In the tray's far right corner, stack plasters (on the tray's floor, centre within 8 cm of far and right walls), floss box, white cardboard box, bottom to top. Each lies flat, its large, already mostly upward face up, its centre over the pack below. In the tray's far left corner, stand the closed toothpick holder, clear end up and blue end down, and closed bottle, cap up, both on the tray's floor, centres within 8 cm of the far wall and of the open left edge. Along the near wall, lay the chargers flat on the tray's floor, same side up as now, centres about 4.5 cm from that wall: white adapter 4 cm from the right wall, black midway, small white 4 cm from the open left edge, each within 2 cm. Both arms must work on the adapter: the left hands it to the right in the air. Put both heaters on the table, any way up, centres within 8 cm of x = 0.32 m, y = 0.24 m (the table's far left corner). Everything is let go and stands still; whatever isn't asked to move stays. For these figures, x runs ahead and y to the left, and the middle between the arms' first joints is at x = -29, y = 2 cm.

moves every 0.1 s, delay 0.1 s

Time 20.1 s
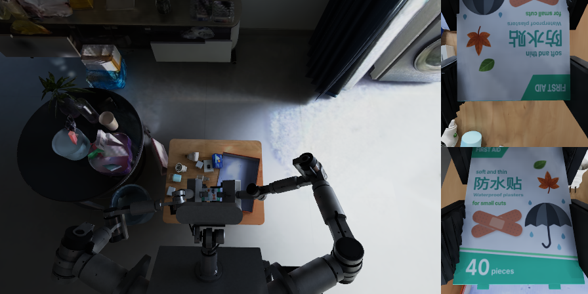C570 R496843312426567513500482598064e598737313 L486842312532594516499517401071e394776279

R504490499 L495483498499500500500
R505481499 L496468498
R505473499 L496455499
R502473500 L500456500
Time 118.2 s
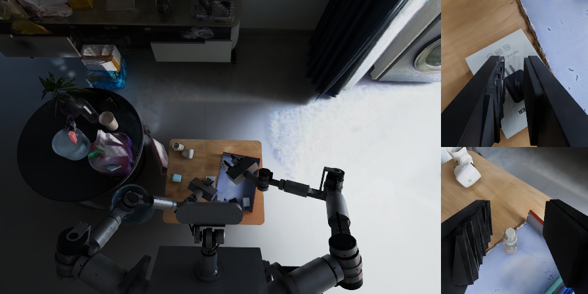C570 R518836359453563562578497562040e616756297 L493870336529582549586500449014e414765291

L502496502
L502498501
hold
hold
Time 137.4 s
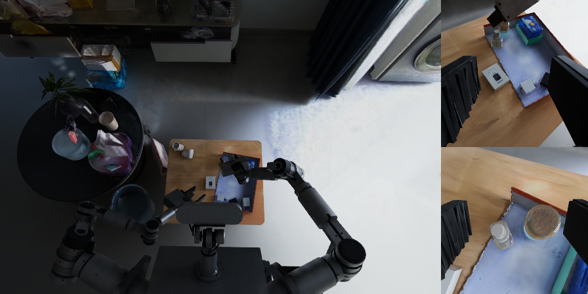C570 R518848364482579559596500529073e573730312 L481811309554564555577488438053e371768282

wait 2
R497503495 L500497500
R493505491499500500500 L499494500
R491506489 L499493499
R495503494 L499496499
R495503494499500499500 L500498500e499505490
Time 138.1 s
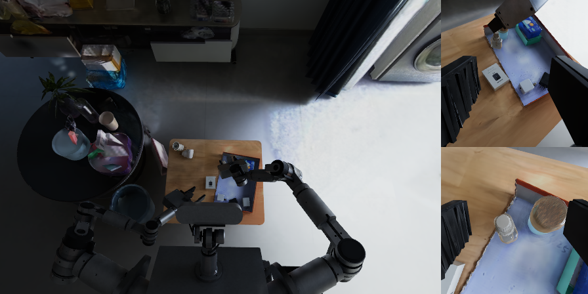C570 R516850361482579558596500529073e572732311 L481810308554564555577487438053e371769282

R493505491 L500498500e499506488
R492506489499500500500 L499499498
R492506489 L499499498
R492506490499500500500 L500498499
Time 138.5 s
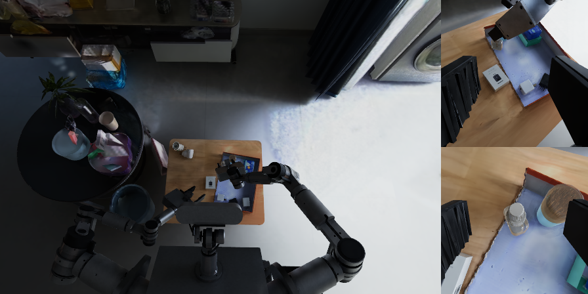C570 R514852358483580557596500529073e569734309 L481809309554564555577488438053e370770279

R492506489498501500500 L500497500
R492506489 L499497500e499505490
R494504492 Le499506488
R494504492499500499500 L499499498
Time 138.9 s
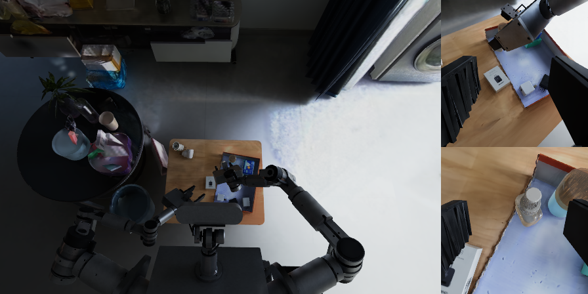C570 R511854354483581556596500528073e567736307 L481807309554563555577488438053e370771278

R493505491 L499498499
R492506488 L499498499
R492506488499500500500 L498497499e499504491
R492506489 L498497499e499505489
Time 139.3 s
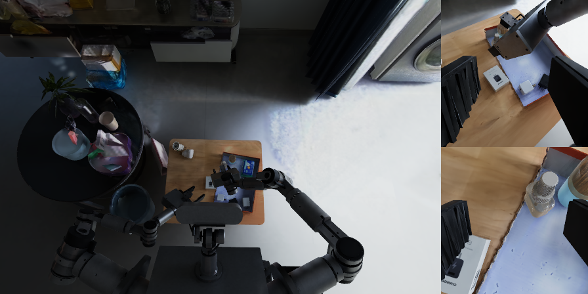C570 R508856350484582555596500528073e564738304 L480806308554564555577488438053e370771276

R492506490499500499500 L499498498
R492506489498500499500 L499497498
R494504492 L499498499
R494504492 L499498499
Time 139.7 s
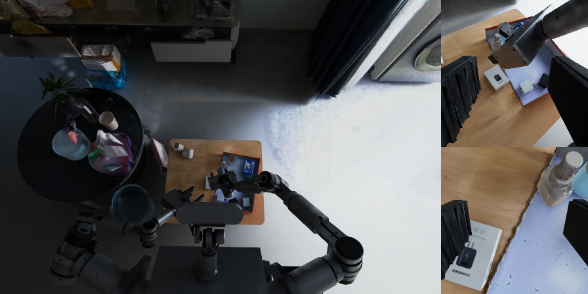C570 R505859346485583554596499528073e561741301 L480805308554564555577488438053e369773273

R493505490499501500500e498510492 L498497499e499505488
R492506489e498511491 L498497499e499505486
R493507489 L498498497
R493506490499500499500 L498497498
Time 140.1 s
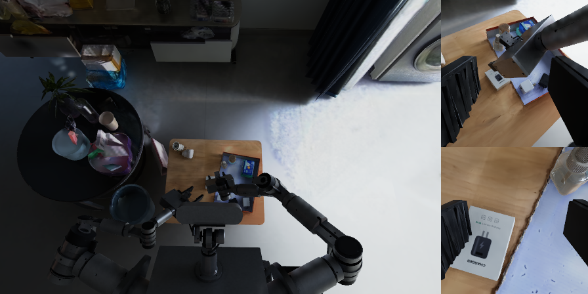C570 R501861342485584553596500526073e560744298 L479804307554564555577488438053e369774270

R493505490 L498497499
R494504492 L498498499
R495504492499500500500 L498499498
R495503494 L499499498
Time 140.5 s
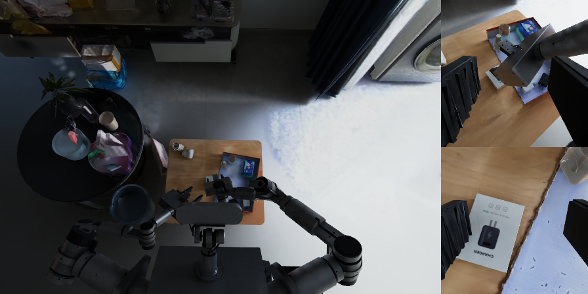C570 R499863339486584552596499527073e557746295 L478803307554564555577488438053e369775266

R496503495 L499499498
R496503495 L499498498
R496503495499501500500e501507495 L498498498
R497502495e502507495 L498499499
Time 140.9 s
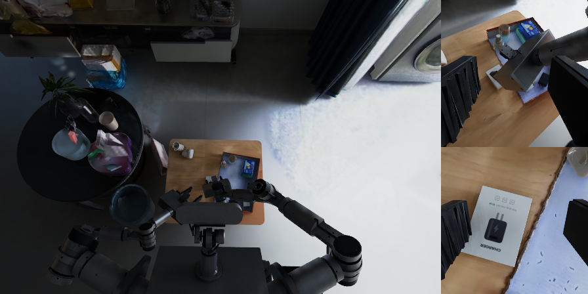C570 R497864336487585552596499526073e556747293 L478802306554564555577488438053e370777259

R498503495 L499499499
R498502496 L499499499
R498502497 L499499499
R498502498 L499499499
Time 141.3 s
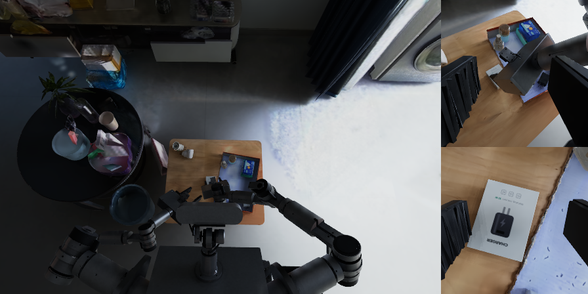C570 R497865335487585551597499526073e556749292 L477802306554564555577488438053e371779252

R498502497499500500500 L499499498
R498501497
R497501497 L499500499
R497502497 L499499499
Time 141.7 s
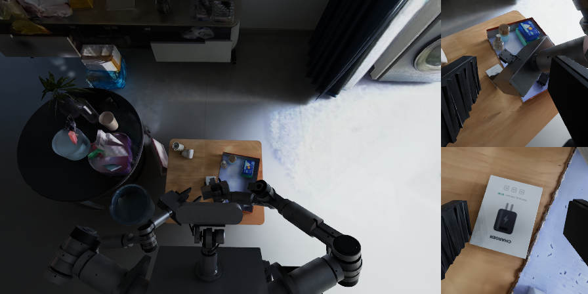C570 R496865334487585551597499525073e555749290 L477801305554564555577488438053e373780245

R498502497e502506495 L499499499
R498501497e502507495 L499499499
R498502497
R498502497499500499500 L499499498
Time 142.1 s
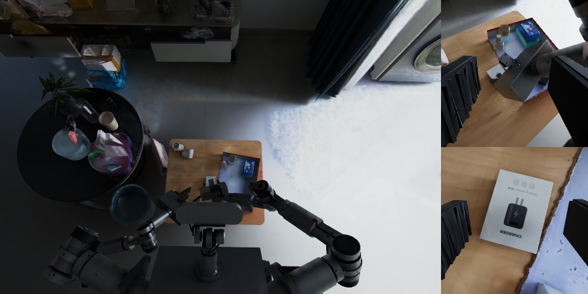C570 R494866332487585550597500525073e555751289 L477800305554564555577488438053e376781238

R499501498 Le508501484
Le501500497
Le497500506
Le497500506
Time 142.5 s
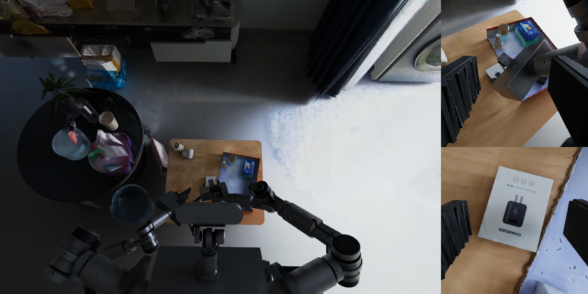C570 R494866332488586550597499526073e554751288 L476800304554564554577488438053e379781232

Le497500506
R500501498e501501500
R499503493499499500500e504505498
R498504489498499500500e508509497
R498504488497500500500e510512495
R498502493e511513495
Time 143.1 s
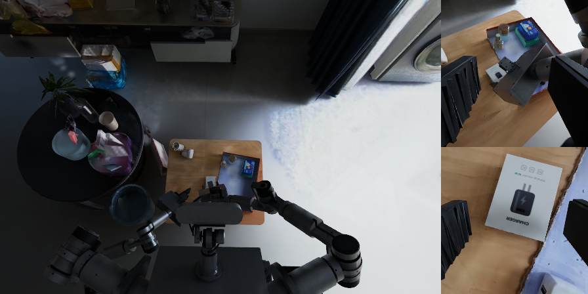C570 R493867328487587548596499527073e556754286 L476800305554564554577488438053e379781232

R499499500499501501500e512513495
R501497507500502501500e512512497
R503497511e509509497
R503498508501501501500e506505499
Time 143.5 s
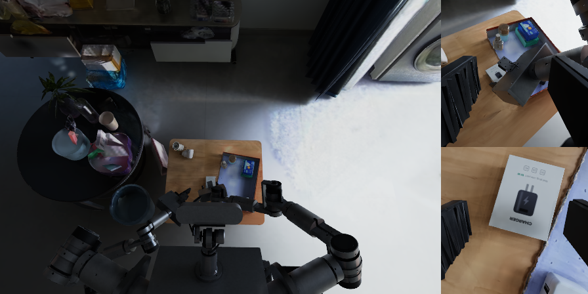C570 R493867330487587548597500526073e560759284 L476800305554564554577488438053e379781232

R502499503e503502500
hold
hold
hold
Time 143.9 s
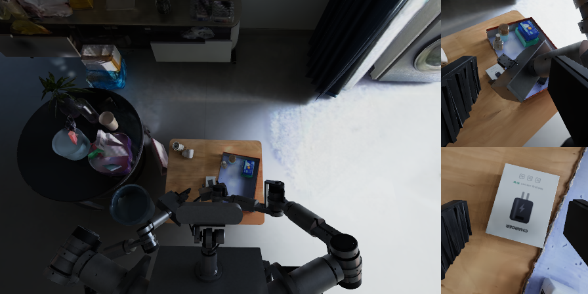C570 R493866331486587548597501525073e561760284 L476800305554564554577488438053e379781232

hold
R500502500
R501503501
R501503500
R501504500
R501504500
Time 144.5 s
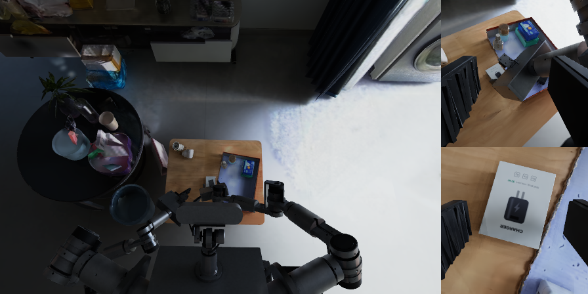C570 R494867331487586549597500525073e561760284 L476800305554564554577488438053e379781232

R501503500
hold
hold
hold
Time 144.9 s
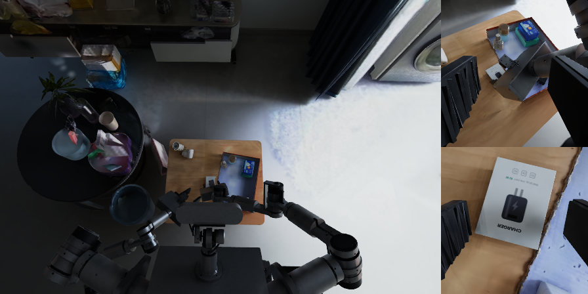C570 R495869331487586549597500525073e560760283 L476800305554564554577488438053e379781232

hold
R498500500501500501500
R497501500
R497502500
R498502500
R499503500
